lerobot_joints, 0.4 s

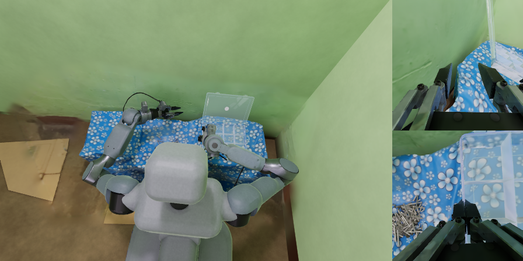R joints -8 44 -39 127 124 -19 79, 449 -63 144, 54 19 -82, 11 -98 -15, 2. L joints 36 -47 -8 -89 -44 25 48, 580 91 224, 43 -87 -24, -87 -47 16, 40. Camera -127 -49 1235, 49 2 -87, 9 -100 3
{"right_j1.pos": -7.5, "right_j2.pos": 44.2, "right_j3.pos": -39.1, "right_j4.pos": 127.4, "right_j5.pos": 124.1, "right_j6.pos": -18.8, "right_j7.pos": 78.5, "right_grip.pos": 2, "left_j1.pos": 36.1, "left_j2.pos": -46.7, "left_j3.pos": -8.0, "left_j4.pos": -89.2, "left_j5.pos": -43.7, "left_j6.pos": 25.4, "left_j7.pos": 47.9, "left_grip.pos": 40}

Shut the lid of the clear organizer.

{"right_j1.pos": -6.1, "right_j2.pos": 43.8, "right_j3.pos": -44.9, "right_j4.pos": 123.7, "right_j5.pos": 122.4, "right_j6.pos": -20.9, "right_j7.pos": 79.6, "right_grip.pos": 0, "left_j1.pos": 31.3, "left_j2.pos": -52.0, "left_j3.pos": -3.1, "left_j4.pos": -86.4, "left_j5.pos": -41.2, "left_j6.pos": 25.9, "left_j7.pos": 47.4, "left_grip.pos": 40}
